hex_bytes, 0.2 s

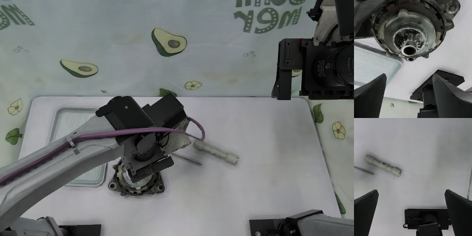R 239 411 230, -3 87 48, 100 3 2, 87. L -109 595 120, -1 100 -1, 45 -1 -89, 60. Camera 728, 0 92 38, 100 0 0

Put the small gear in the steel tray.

80080080080080080000081E7EF8C680782280051D
